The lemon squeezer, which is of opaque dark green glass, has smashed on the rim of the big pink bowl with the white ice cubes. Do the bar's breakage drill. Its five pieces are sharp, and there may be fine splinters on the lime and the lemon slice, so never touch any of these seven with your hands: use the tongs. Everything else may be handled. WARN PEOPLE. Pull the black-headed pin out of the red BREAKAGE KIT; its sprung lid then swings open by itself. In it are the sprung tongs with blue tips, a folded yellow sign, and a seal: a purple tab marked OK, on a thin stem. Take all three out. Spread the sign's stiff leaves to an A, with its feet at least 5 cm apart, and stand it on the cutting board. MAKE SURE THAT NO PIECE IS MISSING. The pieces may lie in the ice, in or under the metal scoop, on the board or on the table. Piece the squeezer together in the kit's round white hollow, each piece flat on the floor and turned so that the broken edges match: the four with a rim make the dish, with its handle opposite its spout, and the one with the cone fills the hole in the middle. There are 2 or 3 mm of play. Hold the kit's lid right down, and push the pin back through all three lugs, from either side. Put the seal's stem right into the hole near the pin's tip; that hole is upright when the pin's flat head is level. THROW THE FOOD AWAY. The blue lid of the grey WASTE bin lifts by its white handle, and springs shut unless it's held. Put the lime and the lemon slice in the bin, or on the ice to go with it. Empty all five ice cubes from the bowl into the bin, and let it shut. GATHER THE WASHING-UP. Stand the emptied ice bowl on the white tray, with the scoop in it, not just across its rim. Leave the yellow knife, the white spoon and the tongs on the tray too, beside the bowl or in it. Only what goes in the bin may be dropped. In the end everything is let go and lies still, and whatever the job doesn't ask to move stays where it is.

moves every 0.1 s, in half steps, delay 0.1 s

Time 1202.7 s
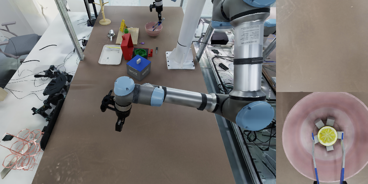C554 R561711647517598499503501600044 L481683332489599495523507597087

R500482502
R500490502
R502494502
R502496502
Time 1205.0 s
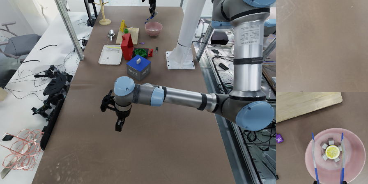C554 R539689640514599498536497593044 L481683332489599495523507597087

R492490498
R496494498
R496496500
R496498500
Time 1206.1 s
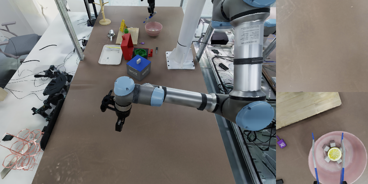C554 R535689639513599498542497591044 L481683332489599495523507597087

R355570460504566506500
R328574451504578506500
R308572442504586508500
R292566434504592508500
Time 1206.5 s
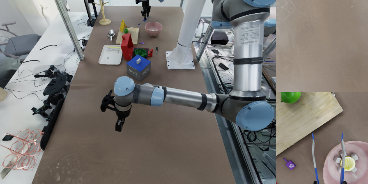C554 R519697635510599497564496577044 L481683332489599495523507597087

R284556431504594508500
R284544429504594506500
R292532430502590506500
R306520434502584506500
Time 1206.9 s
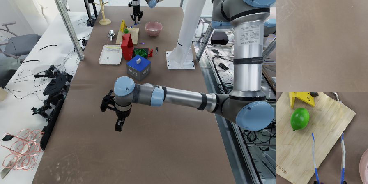C554 R494704627505600496588497547044 L481683332489599495523507597087

R328508439500574506500
R358502448500560504500
R395498461500544504500
R431496476500530502500
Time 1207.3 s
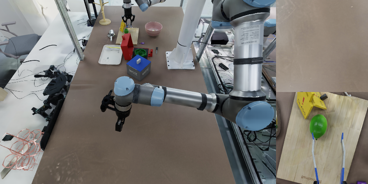C554 R473706619502600495599499517044 L481683332489599495523507597087

R460496485500518502500
R478498493500510502500
R488498496
R492498498
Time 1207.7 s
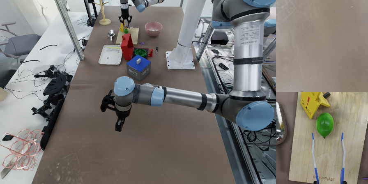C554 R467706617501600495600500507044 L481683332489599495523507597087

R494498500
R496498500
hold
hold
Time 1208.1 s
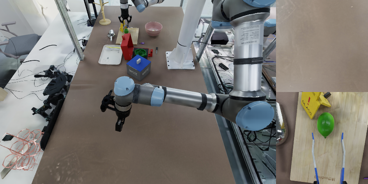C554 R467706617500600495600500507044 L481683332489599495523507597087

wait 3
R500510508
R498518516
R499526524
R499526524
R499528524
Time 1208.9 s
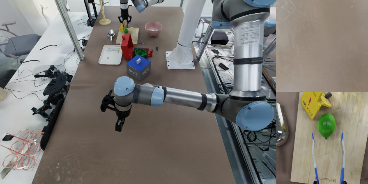C554 R466707618500600495600500507044 L481683332489599495523507597087

R499530524
R499530522
R501530522
R501530520
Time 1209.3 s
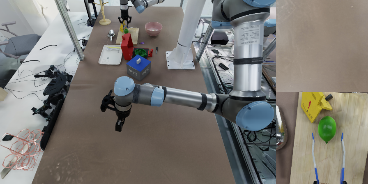C554 R466710621500600495600500507044 L481683332489599495523507597087

R501528518
R502528514
R502528510
R504526508
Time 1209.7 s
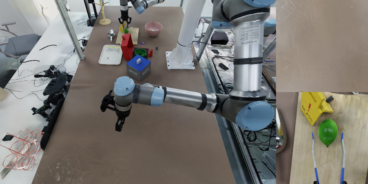C554 R465713623500600495600501507044 L481683332489599495523507597087

R504524506
R504520506
R504518504
R504518504
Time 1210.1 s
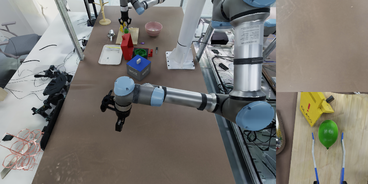C554 R465716623500600495600501507044 L481683332489599495523507597087

R504516504
R504516504
R504516504
R504514504
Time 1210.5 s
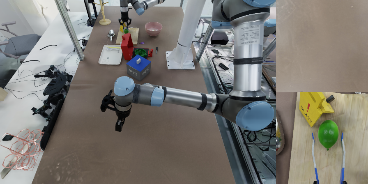C554 R465717624500600495600501507044 L481683332489599495523507597087

R504514502
R504514502
R504514502
R504514502
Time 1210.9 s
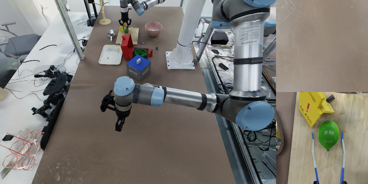C554 R465718624500600495600501507044 L481683332489599495523507597087

R504512502
R504512502
R504512502
R506512502
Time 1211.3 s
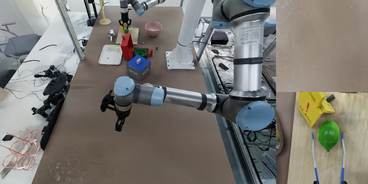C554 R465719624500600495600501507044 L481683332489599495523507597087

R506512502
R506512502
R504510502
R504508502
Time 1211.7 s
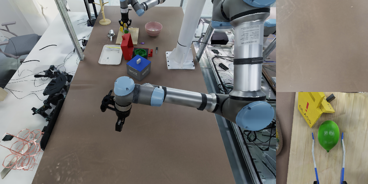C554 R465720624500600495600501507044 L481683332489599495523507597087

R504506502
R504506502
R504506502
R504504502
R504504500
R504504500
R504504500
R502502500
hold
R502502500500498498492
R502502500500498498492
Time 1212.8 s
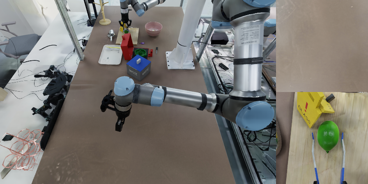C554 R465721625500600495600500507044 L481683332489599495523507597087

R502502500500498498492
hold
hold
hold
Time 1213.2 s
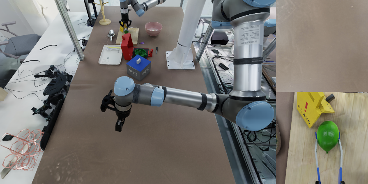C554 R465721625501600495600500507038 L481683332489599495523507597087

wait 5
R500488500
R500476500
R500464500
R500456500
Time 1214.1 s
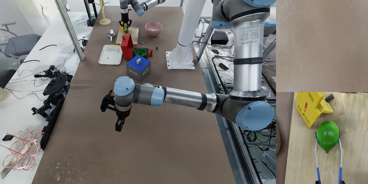C554 R466720625501600495600499507038 L481683332489599495523507597087

R500452498
R500458498
R500460498
R500462500
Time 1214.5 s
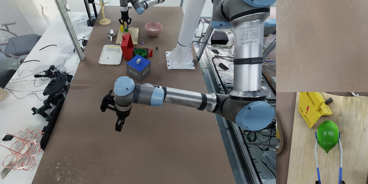C554 R466715625501600495600499507038 L481683332489599495523507597087

R500472500
R500480500
R500488498
R500494498
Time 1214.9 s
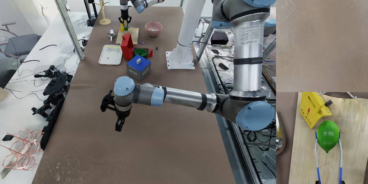C554 R466712625501600495600499507038 L481683332489599495523507597087

R500496498
hold
hold
hold
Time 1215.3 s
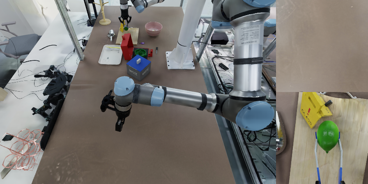C554 R466711625501600495600499507038 L481683332489599495523507597087

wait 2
R508500500
R534492497
R574480496
R622464494
R668446495
R702424498502500500500
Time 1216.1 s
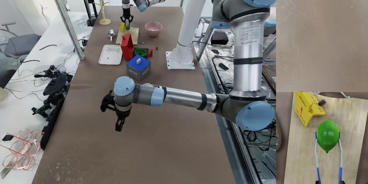C554 R473708624501600495600500508038 L481683332489599495523507597087

R726404503
R736390509
R682410510
R674406513
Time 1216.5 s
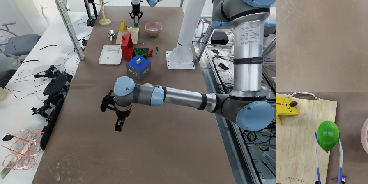C554 R498698624500600495600500508038 L481683332489599495523507597087

R659406515
R647410516
R618424514
R582448511
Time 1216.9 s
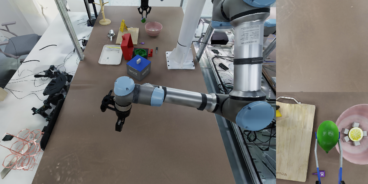C554 R517687625500600495600500508038 L481683332489599495523507597087

R550470508
R526486505
R514494504
R508498502
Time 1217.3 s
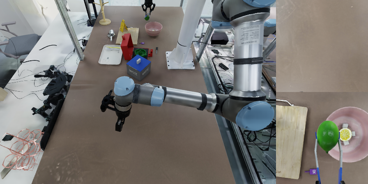C554 R525682626500600495600500508038 L481683332489599495523507597087

R504500502
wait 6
R510512502502500500500
R530534501
R560564500
